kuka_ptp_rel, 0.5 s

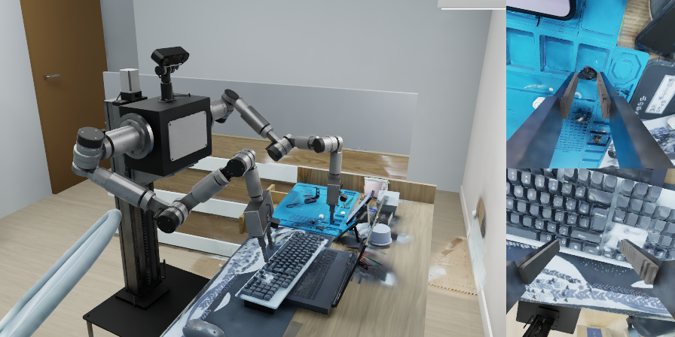R joints 156 -103 -90 -64 -4 118 -6, 598 -171 103, 20 6 -98, 27 -96 -1, 67. L joints -145 -93 128 -55 -30 102 -51, 638 267 34, 0 -1 -100, 31 -95 1, 21. Torso joints 525. Base. Camera 1157 -1223 809, -47 81 -34, 86 50 0

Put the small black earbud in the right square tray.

R: GRIP(66.9)
L: PTP_REL {A1 0.65, A2 0.17, A3 0.11, A4 0.31, A5 0.24, A6 -0.92, A7 0.20}
L: GRIP(35.8)
